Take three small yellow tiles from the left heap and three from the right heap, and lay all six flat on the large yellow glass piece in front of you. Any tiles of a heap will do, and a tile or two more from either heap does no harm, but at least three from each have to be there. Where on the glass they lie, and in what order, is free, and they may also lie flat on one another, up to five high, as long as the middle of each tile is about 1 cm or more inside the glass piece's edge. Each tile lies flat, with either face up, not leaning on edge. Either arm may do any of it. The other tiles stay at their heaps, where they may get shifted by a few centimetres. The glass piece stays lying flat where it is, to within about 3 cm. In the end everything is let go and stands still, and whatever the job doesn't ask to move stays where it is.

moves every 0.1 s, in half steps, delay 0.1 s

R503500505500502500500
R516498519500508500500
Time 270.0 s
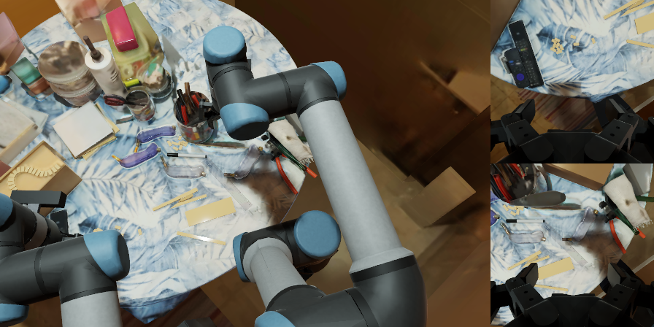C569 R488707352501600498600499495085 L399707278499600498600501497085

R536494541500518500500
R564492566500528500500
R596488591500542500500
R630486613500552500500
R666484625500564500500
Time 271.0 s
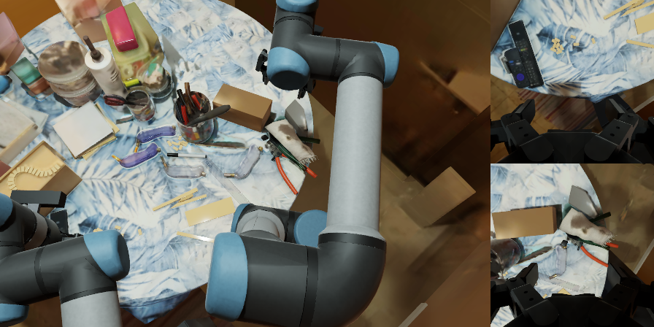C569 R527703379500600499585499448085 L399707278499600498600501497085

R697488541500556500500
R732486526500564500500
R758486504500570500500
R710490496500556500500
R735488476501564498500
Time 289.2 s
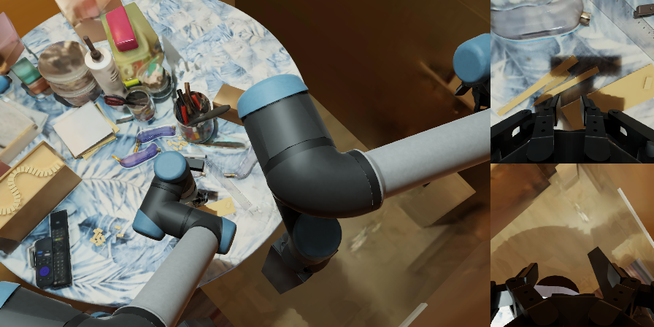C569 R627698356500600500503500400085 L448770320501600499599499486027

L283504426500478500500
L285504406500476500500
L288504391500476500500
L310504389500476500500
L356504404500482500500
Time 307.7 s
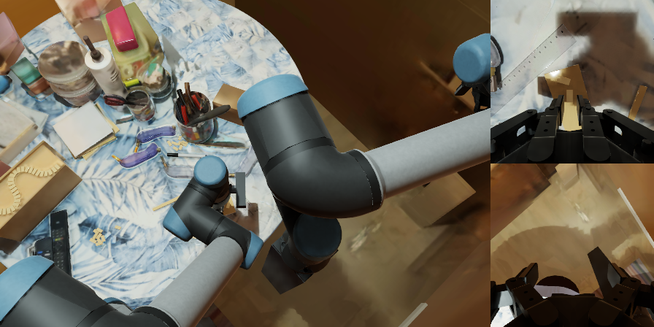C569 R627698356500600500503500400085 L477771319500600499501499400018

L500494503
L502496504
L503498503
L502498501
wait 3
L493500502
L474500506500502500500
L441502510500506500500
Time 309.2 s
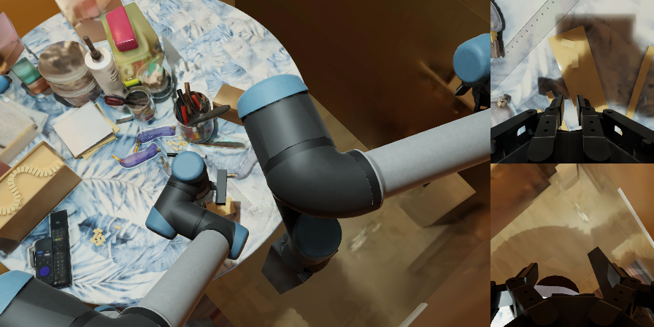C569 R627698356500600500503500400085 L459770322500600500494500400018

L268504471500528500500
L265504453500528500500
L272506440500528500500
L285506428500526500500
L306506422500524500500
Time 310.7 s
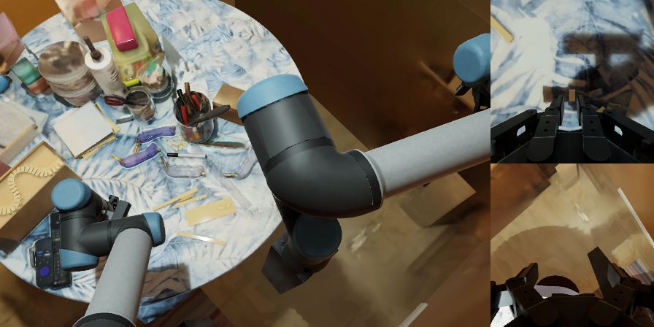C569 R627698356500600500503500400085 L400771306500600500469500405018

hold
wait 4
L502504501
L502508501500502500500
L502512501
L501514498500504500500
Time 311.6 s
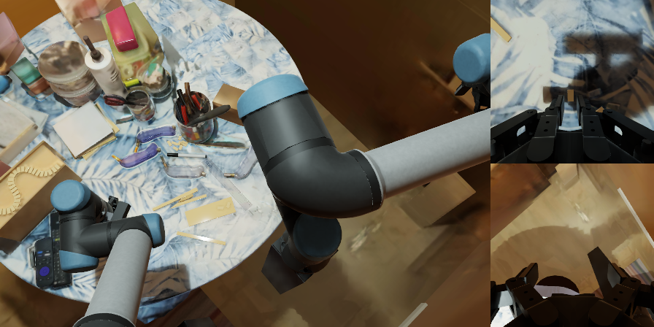C569 R627698356500600500503500400085 L400771305500600500469500405018

L501516498
L501516498
L501516498
L501516498
L501516498
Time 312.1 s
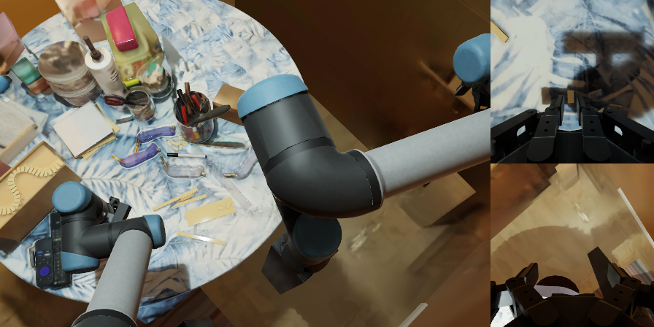C569 R627698356500600500503500400085 L400773305500600501468500405018

L501514498
L501514498
L501514498
L501512498
L501512498
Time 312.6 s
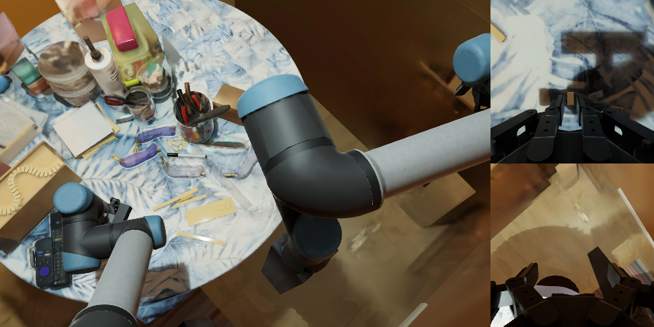C569 R627698356500600500503500400085 L400775305500600501468500405018

L501512498
L501514498
L503514500
L503512500
L501512498
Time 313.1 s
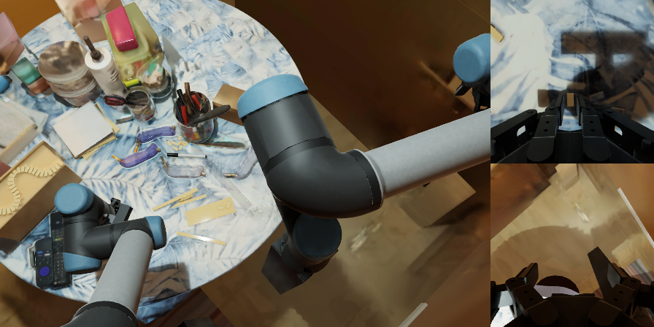C569 R627698356500600500503500400085 L400776305500600501468500405018

L501510498
L501508498
L501506498
L503506500
L502504501
hold
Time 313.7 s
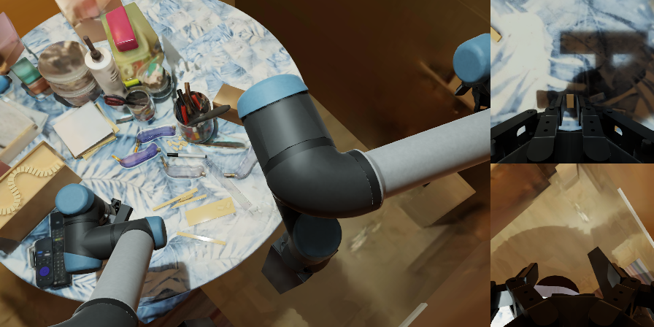C569 R627698356500600500503500400085 L400777305500600500468500405018

hold
hold
hold
hold
L500498500500500500483
L500498500500500500483
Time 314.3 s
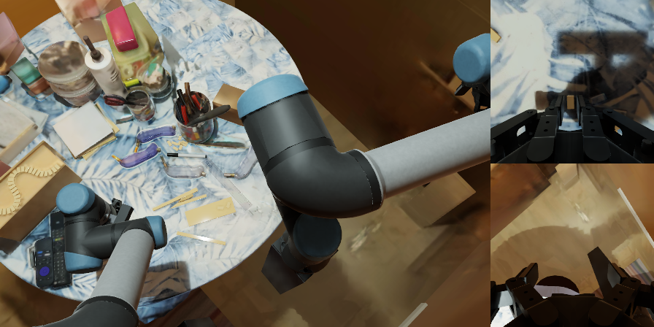C569 R627698356500600500503500400085 L400777305500600500468500405018

L500500500500500500483
hold
L500500500500500500493
L500500500500500500492
L500500500500500500492
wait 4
L500492500
L500484500
L500476500
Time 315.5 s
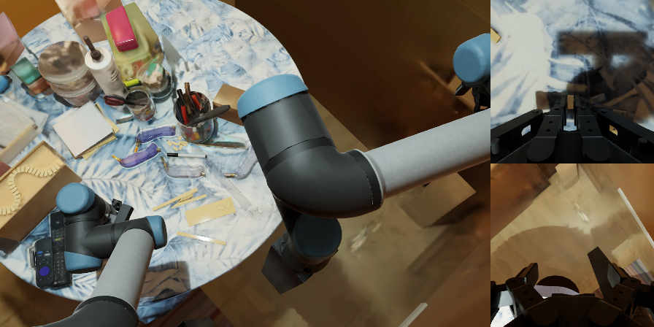C569 R627698356500600500503500400085 L400777305500600499468499405009

L500470500
L500466500
L499464502
L499472502
L499480502
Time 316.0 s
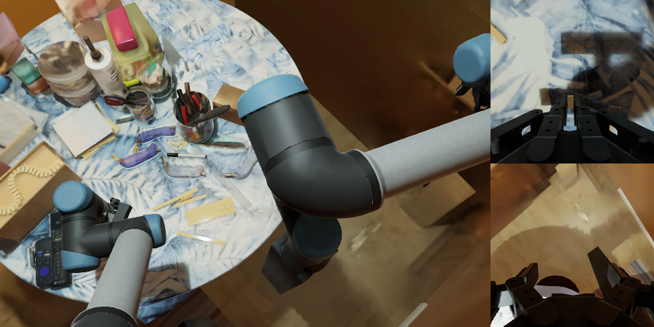C569 R627698356500600500503500400085 L400773305500600499468499405009

L499488502
L500492500
L500494500
L500496500
hold
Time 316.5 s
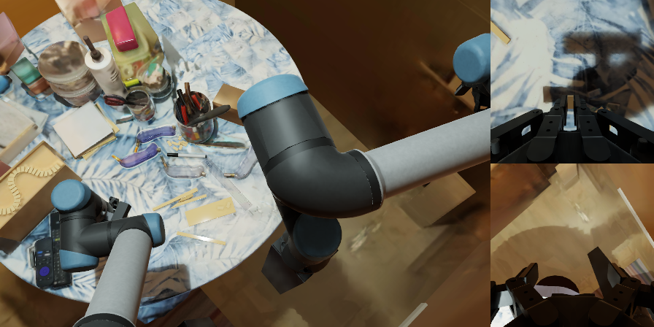C569 R627698356500600500503500400085 L400771305500600499468499405009

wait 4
L509502505
L537500521
L578500544500496500492
L629500564
L679500578500492500492
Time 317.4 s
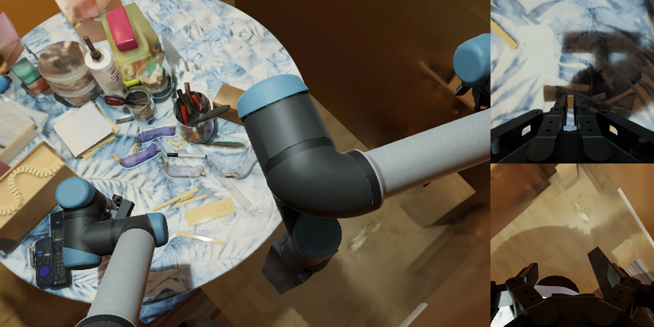C569 R627698356500600500503500400085 L406771309500600500468500405009

L723500582500492500492
L755500572497490500492
L705500550497492500492
L714502534497492500492
L714502519497492500492
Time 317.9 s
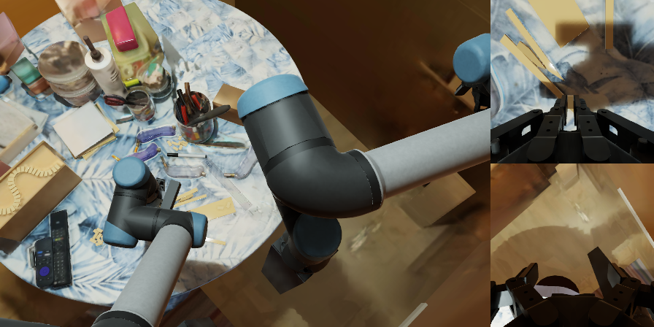C569 R627698356500600500503500400085 L438770320500600500472500404008

L716502507500492500492
L700502495500492500492
L657502490
L606504491
L562504493
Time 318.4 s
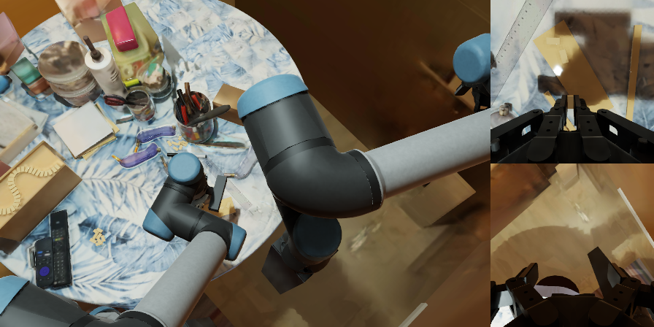C569 R627698356500600500503500400085 L466770320500600500476500403008

L532504496
L515504497
L507504498
L503504500
L503504500
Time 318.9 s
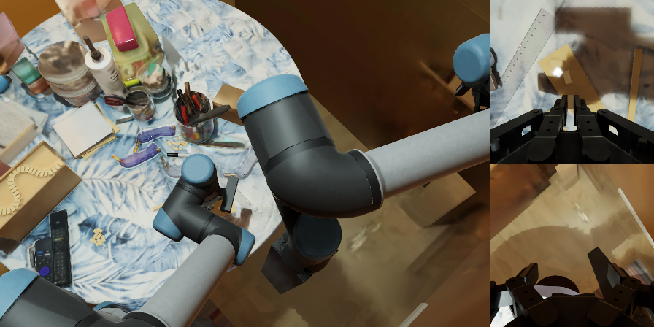C569 R627698356500600500503500400085 L470770320500600500477500403008

hold
hold
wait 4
L500502500500490500492
L500506500500480500492
L500510500500472500492
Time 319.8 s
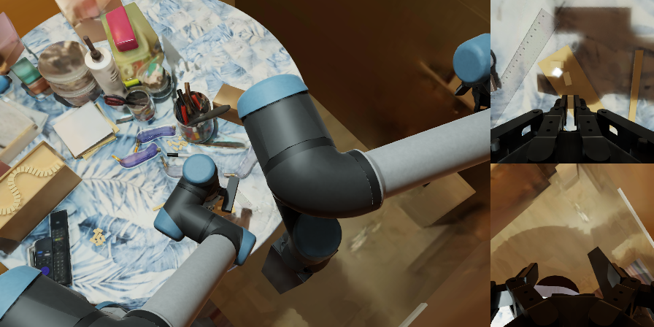C569 R627698356500600500503500400085 L471770320500600500478500402008

L500512500500464500492
L500520497498472499492
L500524497497480500492
L500526497497488500492
L498526496499494502492
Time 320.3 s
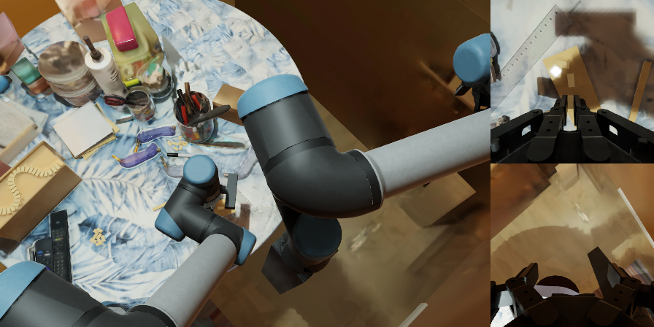C569 R627698356500600500503500400085 L471773320500600500492500400008

L498524496
L498518496
L498514496
L497510497500500500514
L497506497500500500507
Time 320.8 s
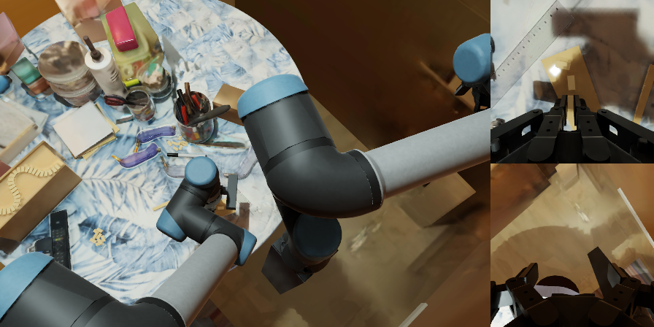C569 R627698356500600500503500400085 L471775320500600499493499400008

L497504497500500500507
L497504497500500500507
L497502497
hold
hold
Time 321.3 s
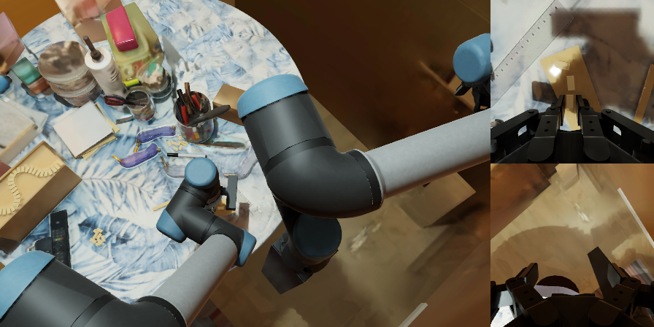C569 R627698356500600500503500400085 L471776320500600500493500400016

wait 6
L502492501
L502484501
L502478501
L502472501
L502468501
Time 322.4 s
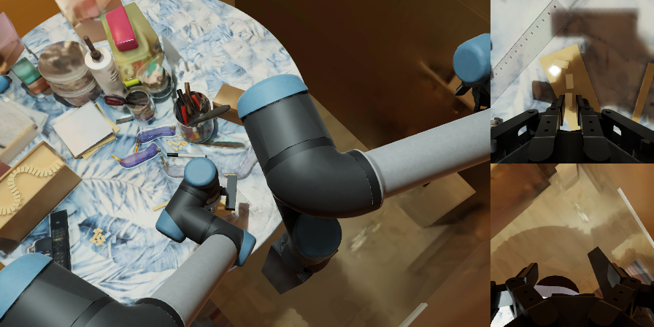C569 R627698356500600500503500400085 L471774320500600499493499400016

L502466501
L502472501
L503480503
L503486503
L503490503
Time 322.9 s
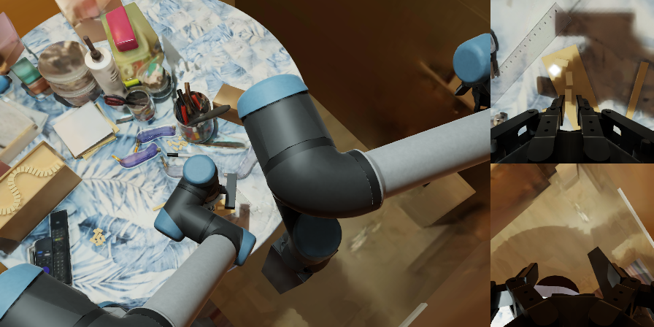C569 R627698356500600500503500400085 L470771319500600499493499400016

L503492503
L503494503
L503496503
hold
hold
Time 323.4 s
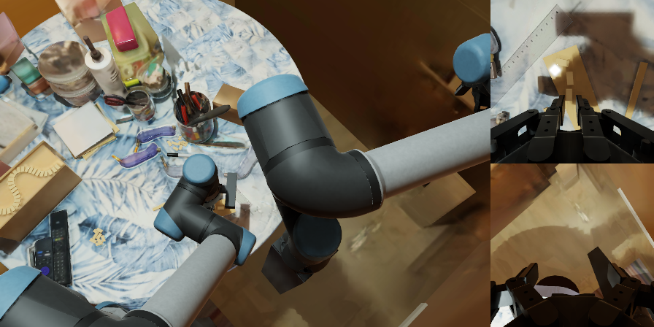C569 R627698356500600500503500400085 L471770320500600499493499400016

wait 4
L499500502500504500500
L498500506500508500500
L496500510500514500500
L494498516500520500500
L492500522497524500500
L489500525497530500500
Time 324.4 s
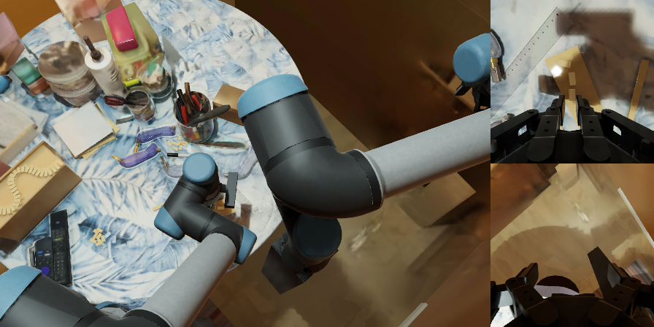C569 R627698356500600500503500400085 L471769321500600500487500401016

L487500531497536500500
L484500534499542502500
L483502538500546500500
L480502541500552500500
L479502545499556502500
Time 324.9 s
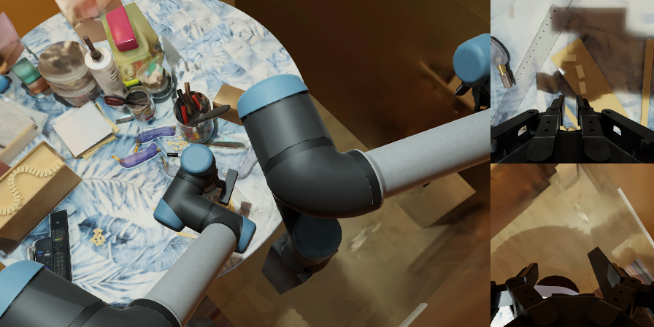C569 R627698356500600500503500400085 L469769327500600500466500406016

L477502548499560502500
L474502552499564502500
L471502552499566502500
L469502555499570502500
L466502558499572502500
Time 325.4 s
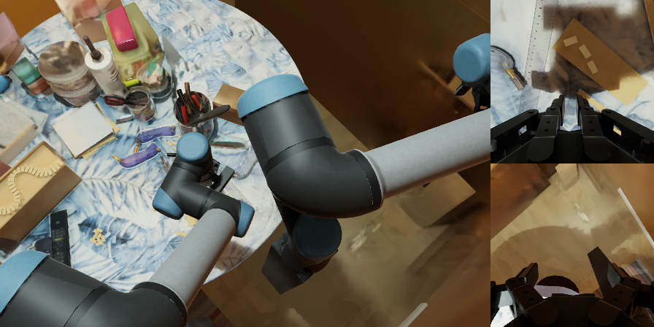C569 R627698356500600500503500400085 L466768334500600500437500422016

L463504558497574500500
L460504561497576500500
L458506561497578500500
L456506560500578500500
L455506561500580500500
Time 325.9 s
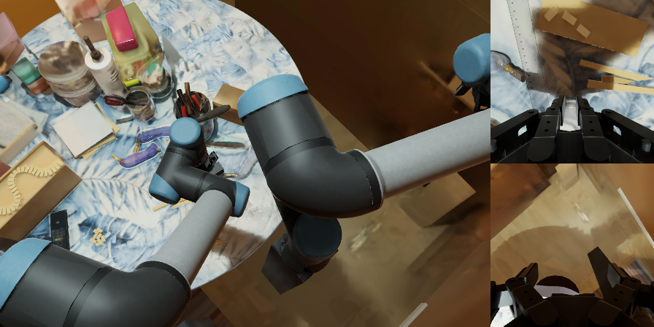C569 R627698356500600500503500400085 L461768344500600500412500453016

L453508560500580500500
L450508560499580502500
L449510559497580500500
L447510558497580500500
L446510556497578500500
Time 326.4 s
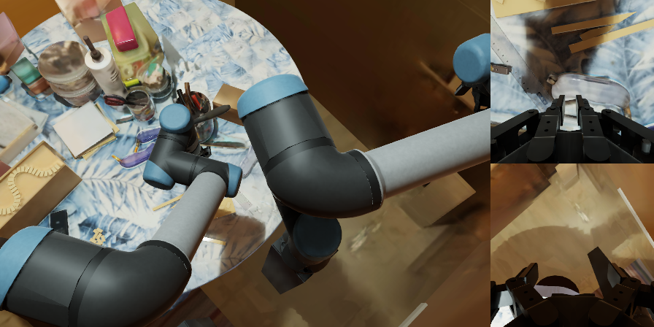C569 R627698356500600500503500400085 L455768353500600501400500493016

L444510555499578502500
L444512552499576502500
L444512549499574502500
L444512547497570500500
L444512544497568500500
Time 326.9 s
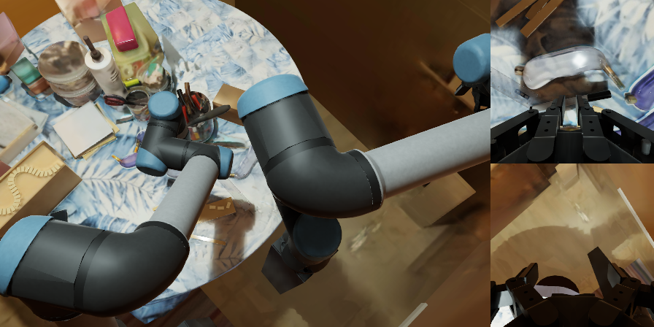C569 R627698356500600500503500400085 L447769362500600501406500533016

L445514542498566499500
L448514539498562499500
L450514536498558499500
L451514532499554502500
L455514527499550502500
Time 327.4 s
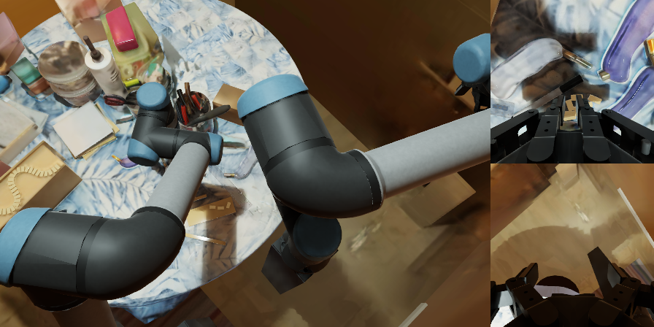C569 R627698356500600500503500400085 L440770368501600501422500562016

L458512524499544502500
L463512521497540500500
L466512518497534500500
L471512515497528500500
L475512510498522499500
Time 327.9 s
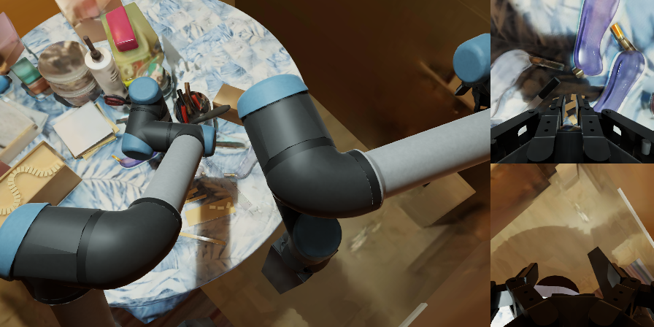C569 R627698356500600500503500400085 L434770372500600501437499578016

L482510506498516499500
L487510502498510499500
L492508501
L493508499
L496508499
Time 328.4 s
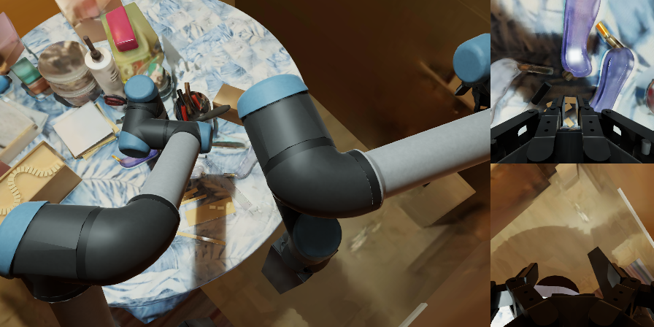C569 R627698356500600500503500400085 L433771373501600501443500582016

L494508498
L497508497
L497506497
L498504499
hold
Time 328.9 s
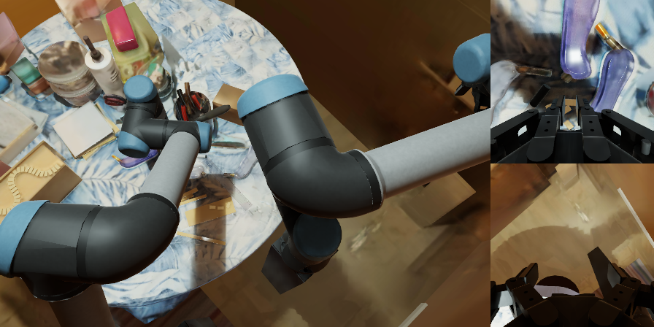C569 R627698356500600500503500400085 L432772373501600500443500582016

hold
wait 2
L500502500502502501509
L498508499502504501509
L498510499502506501509
L497512497500506500509
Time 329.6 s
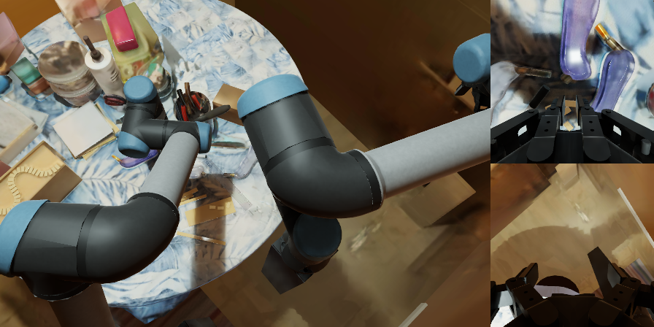C569 R627698356500600500503500400085 L432772373501600500443500582023

L498514499
L498514499
L498514499
L498514499
L500514497
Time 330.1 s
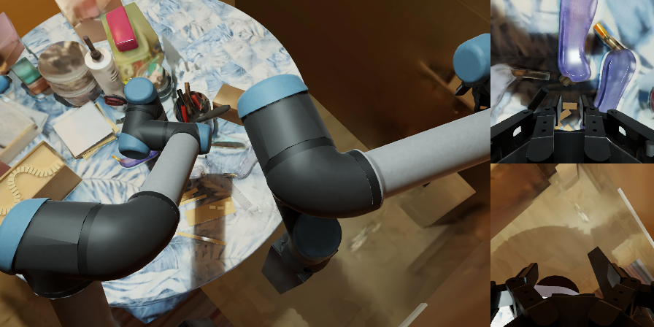C569 R627698356500600500503500400085 L432774373501600500445500583025

L500512497
L500512497
L500512497
L501510498
L501510498
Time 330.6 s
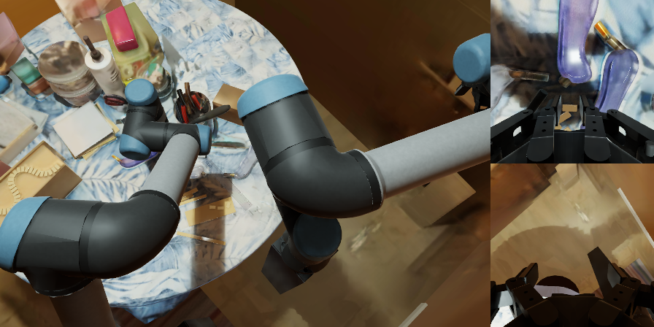C569 R627698356500600500503500400085 L432775373501600500445500584025

L501510498
L501510498
L501510498
L503510500
L504508501
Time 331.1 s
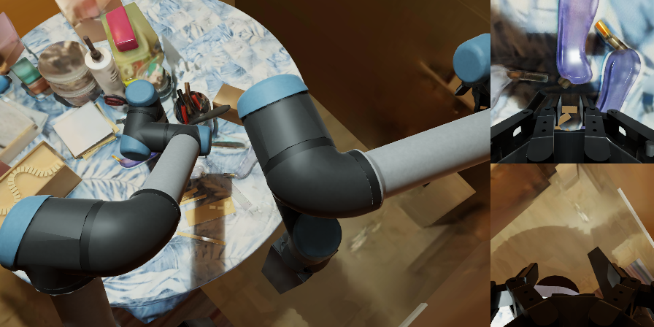C569 R627698356500600500503500400085 L432776373501600500445500584025

L504506501
L504504501
L504502501
L504500501
L504500501
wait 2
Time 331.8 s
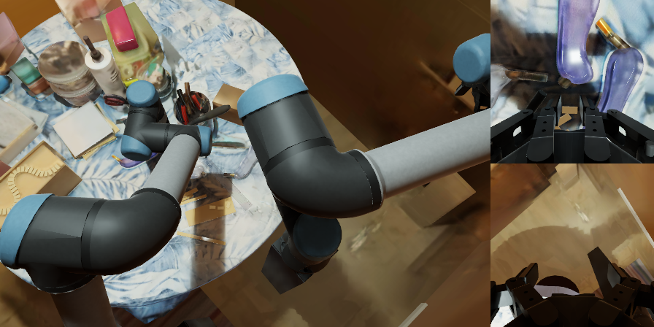C569 R627698356500600500503500400085 L432777373501600500445500584025

hold
hold
hold
hold
hold
L498502499
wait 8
L500500500500500500476
L500500500500500500476
L500500500500500500476
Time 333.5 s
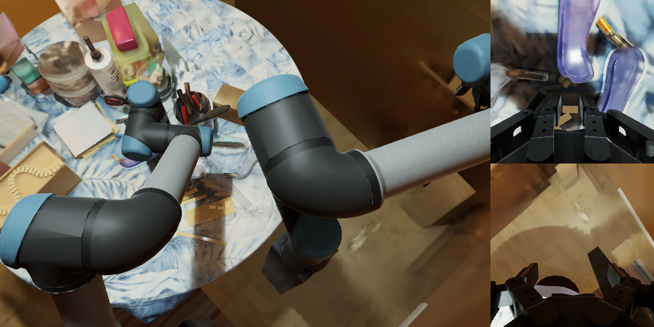C569 R627698356500600500503500400085 L432777373501600500445500584025

hold
L500500500500500500482
L500500500500500500482
L500500500500500500482
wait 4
L500492500
L500484500
L500476500
L500468500
L500462503
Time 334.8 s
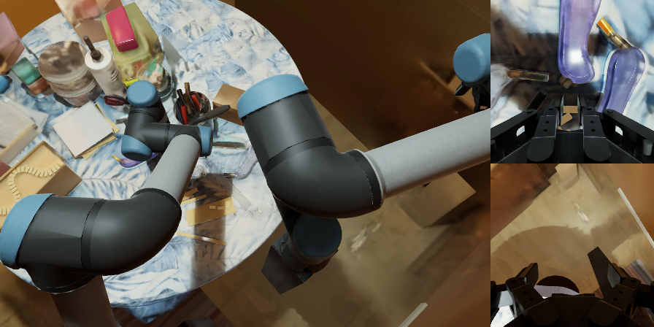C569 R627698356500600500503500400085 L432777373501600500445501584019

L500458503
L500464506
L500470506
L500478506
L500482506
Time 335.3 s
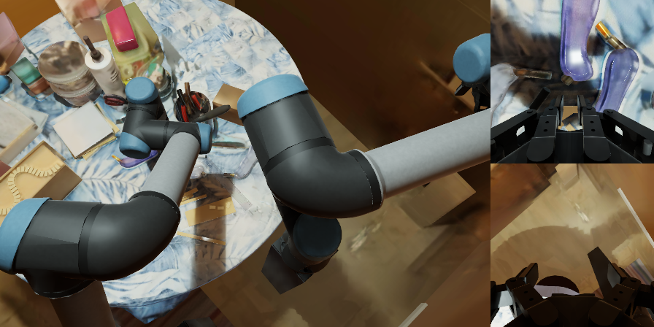C569 R627698356500600500503500400085 L432773373501600499445501584019

L500484503
L500486503
L500490503
L500494503
hold
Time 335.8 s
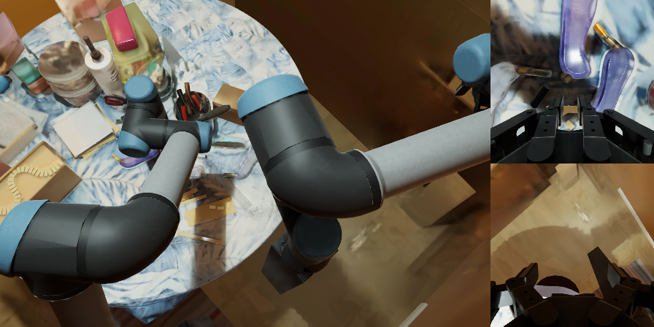C569 R627698356500600500503500400085 L432771373501600500445500584019

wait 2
L498504499
L500504497
L500504497
L501504498
L501504498
hold
L508502494
L529498475499494502490
L560492446499486502490
L593484411500478500490
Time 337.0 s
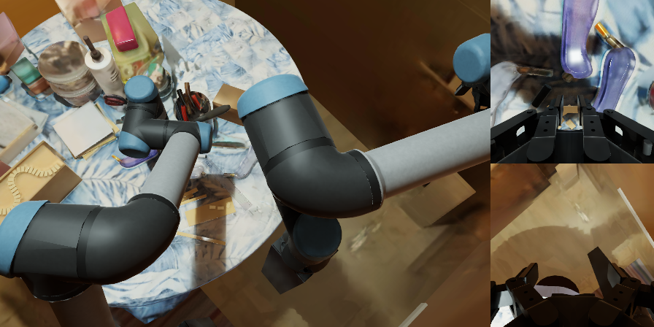C569 R627698356500600500503500400085 L434771371501600500444501583018

L620478374500470500490
L636478340502464501490
L641480310502458501490
L634486290502456501490
L617494282500454500490
